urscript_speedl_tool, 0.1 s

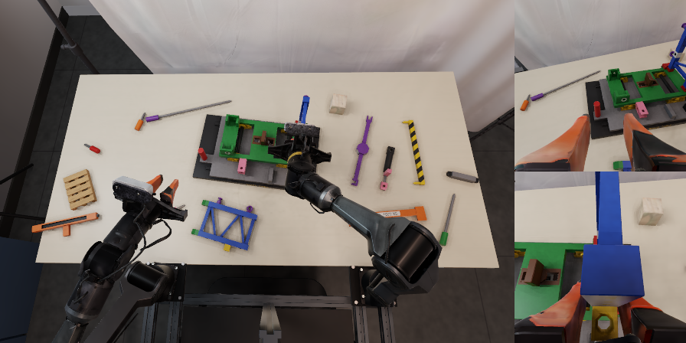R 94 803 365, 10 71 70, 99 1 -15, 30. L -232 685 215, 27 49 83, 95 1 -31, 28. Camera 980, -3 94 33, 100 3 0

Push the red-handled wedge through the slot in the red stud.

speedl(in_tool([0.000, 0.000, 0.000, 0.04, -0.03, -0.01]), a=5) # right
rq_move(178) # right
speedl(in_tool([0.000, 0.000, 0.000, 0.00, 0.00, 0.00]), a=5) # left
rq_move(177) # left
